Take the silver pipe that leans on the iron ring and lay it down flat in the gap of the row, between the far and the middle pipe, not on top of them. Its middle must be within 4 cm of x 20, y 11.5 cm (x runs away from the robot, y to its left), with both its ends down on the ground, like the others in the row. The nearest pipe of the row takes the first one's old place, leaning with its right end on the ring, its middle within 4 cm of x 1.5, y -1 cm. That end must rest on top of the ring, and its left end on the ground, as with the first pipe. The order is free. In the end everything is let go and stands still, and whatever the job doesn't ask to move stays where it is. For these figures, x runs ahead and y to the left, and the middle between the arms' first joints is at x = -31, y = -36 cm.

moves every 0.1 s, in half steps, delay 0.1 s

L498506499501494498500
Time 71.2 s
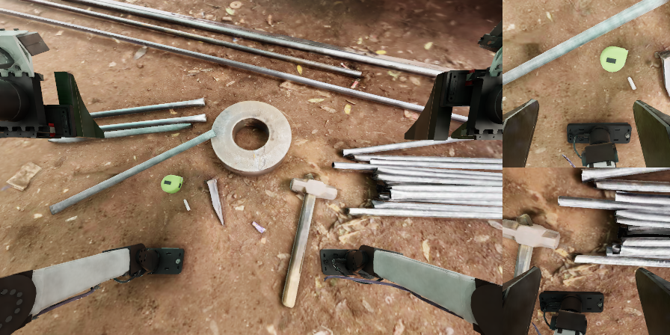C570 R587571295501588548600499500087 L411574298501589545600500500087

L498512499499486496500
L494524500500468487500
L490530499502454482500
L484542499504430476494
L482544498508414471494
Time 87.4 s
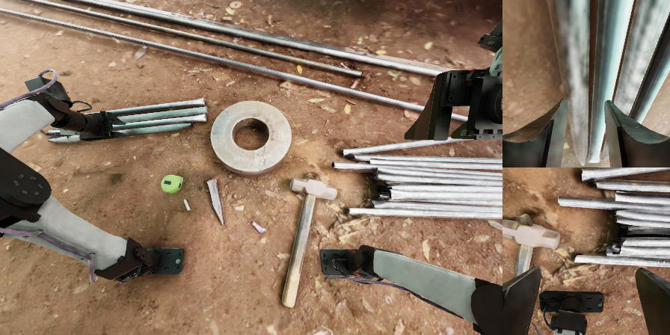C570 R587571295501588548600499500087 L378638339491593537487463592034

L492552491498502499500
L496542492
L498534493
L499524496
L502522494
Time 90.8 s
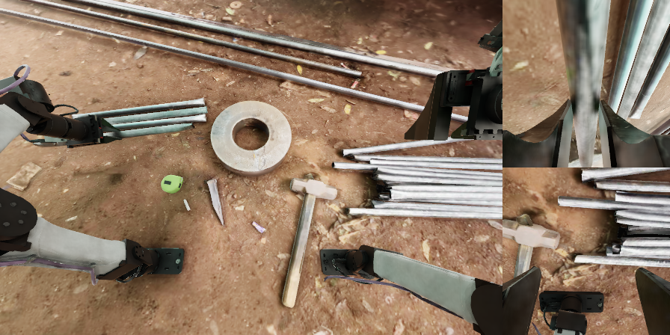C570 R587571295501588548600499500087 L387625325498594534488467593023

L631444445506506489490
L613458454509502492490
L597468463510500497490
L565484482511496499490
L542494502515494501490
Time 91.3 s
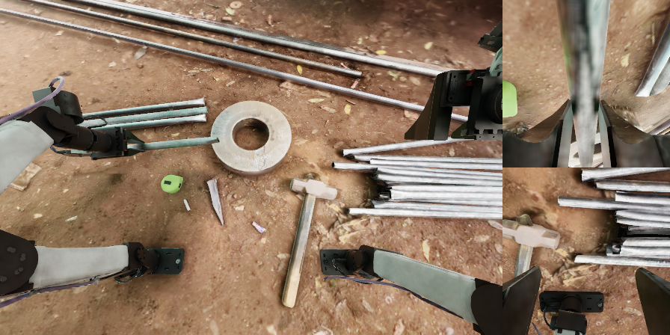C570 R587571295501588548600499500087 L410626314506596529492472596023

L518502517518494504490
L507502523520494505490
L503498528520496505490
L502498530518496504490
L504500525516498501490
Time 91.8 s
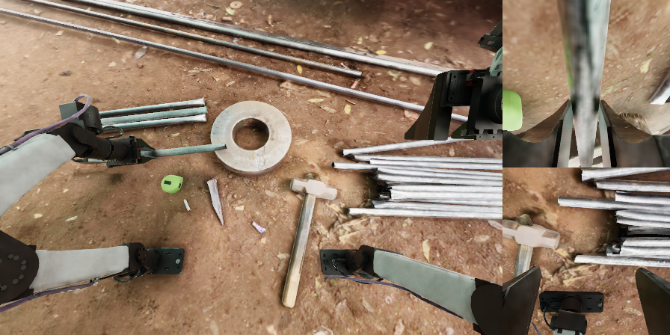C570 R587571295501588548600499500087 L413634312505595530491471595023

L506502519515498501490
L507502511511500499490
L509498505510502497490
L509498503510502497490
L510498501508502496490
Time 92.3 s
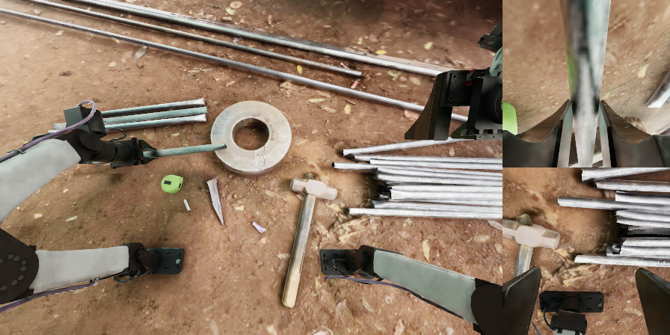C570 R587571295501588548600499500087 L413636313505594533490467594023

L510498501506504496490
L510498501505502498490
L510498501505504498490
L510498501505504498490
L510498501
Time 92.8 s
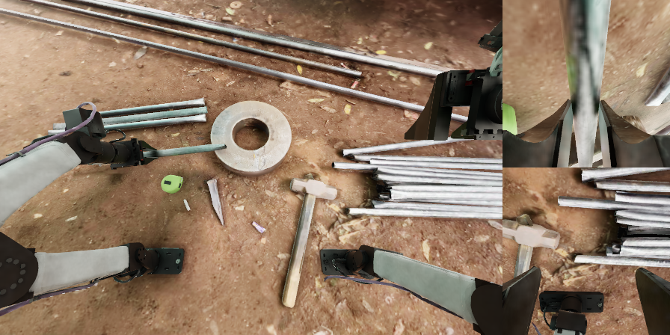C570 R587571295501588548600499500087 L413636313505594535490466593023

L510498501
L510498501
L510498501
L510498501
L510498501
L510498501
L510498501
L510498501
L506498500503502497523
L502498501503502497523
L504498501503502497521
L506492500
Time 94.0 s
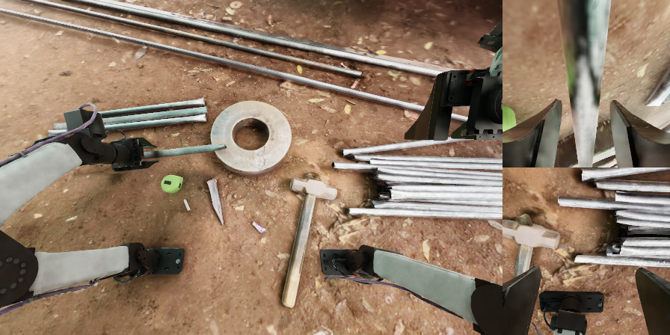C570 R587571295501588548600499500087 L413637313505593536490465593045

L507484498
L506480494
L509460486504502499510
L512440479508502501510
L515408463518502504510
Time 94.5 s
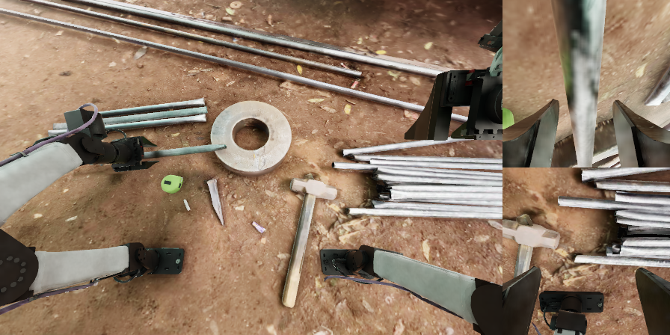C570 R587571295501588548600499500087 L413637314506593537490464593052

L520386448524502504505
L523388440526502505500
L523404440521502505500
L520436448512502502500
L517456455506502500500
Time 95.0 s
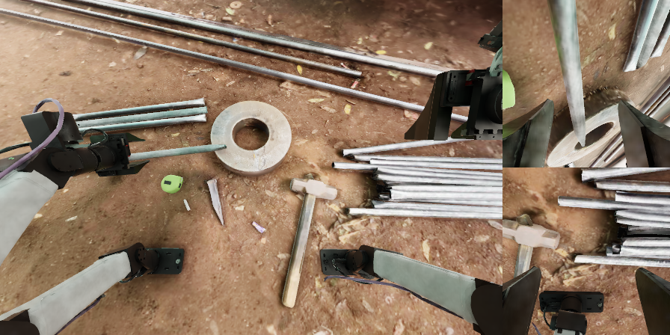C570 R587571295501588548600499500087 L415618308501585553493447585059

L515476467
L513484475
L512484479
L510484482
L510484482
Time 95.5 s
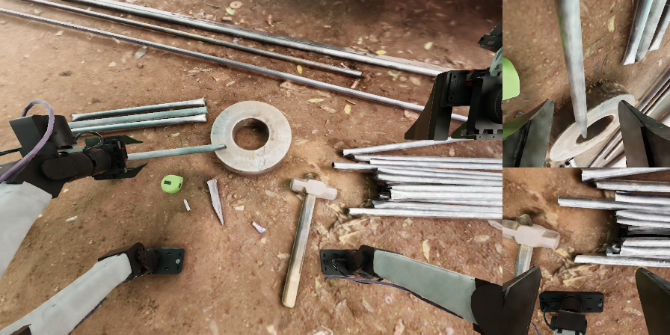C570 R587571295501588548600499500087 L416616305501584554493447584059

L510482482
L510482484
L510482484
L510482484
L510482484
L510482484
L509484486
L507490492
L506496496
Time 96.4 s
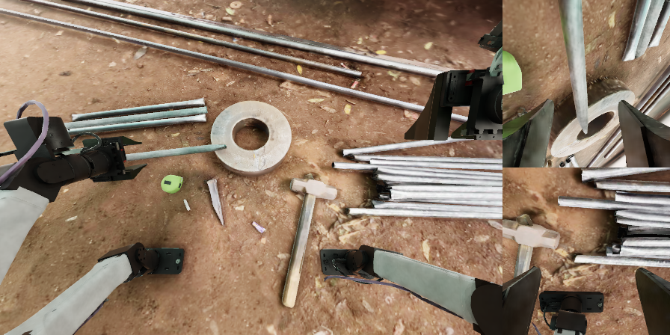C570 R587571295501588548600499500087 L416614303501584554493446584059

L503498499
hold
hold
hold
hold
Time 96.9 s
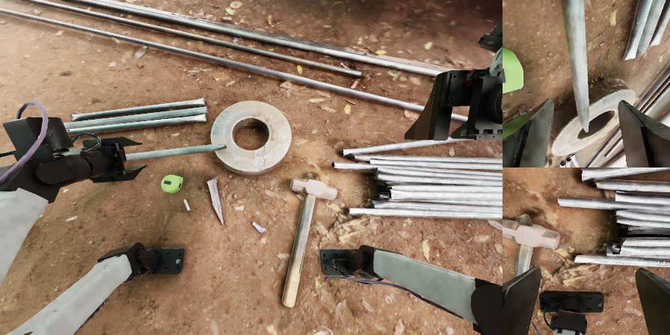C570 R587571295501588548600499500087 L417614303501584554493446584059

hold
hold
hold
hold
hold
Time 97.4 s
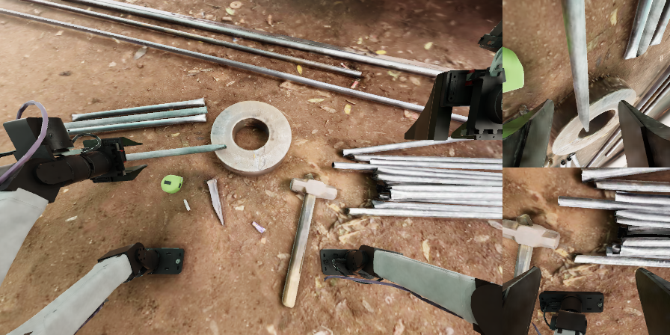C570 R587571295501588548600499500087 L417614303502584554493446584059

hold
hold
hold
hold
hold
